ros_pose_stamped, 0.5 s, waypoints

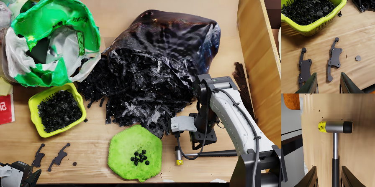R 237 -159 106, -35 13 -93, 94 2 -35, 28. L 159 344 103, 76 -31 -57, -36 -93 3, 27. Camera 42 30 890, 43 -2 -90, -2 -100 1
right_pose: {position: {x: 0.2371, y: -0.1586, z: 0.1064}, orientation: {x: -0.696, y: -0.692, z: 0.078, w: 0.174}}
right_gripper: {position: 0.0285}
left_pose: {position: {x: 0.1587, y: 0.3442, z: 0.1026}, orientation: {x: 0.873, y: -0.155, z: 0.451, w: 0.099}}
left_gripper: {position: 0.0275}

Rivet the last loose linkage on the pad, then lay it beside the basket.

right_pose: {position: {x: 0.2372, y: -0.1583, z: 0.1067}, orientation: {x: -0.696, y: -0.692, z: 0.078, w: 0.175}}
right_gripper: {position: 0.0291}
left_pose: {position: {x: 0.1617, y: 0.3497, z: 0.1106}, orientation: {x: 0.868, y: -0.151, z: 0.464, w: 0.087}}
left_gripper: {position: 0.0279}
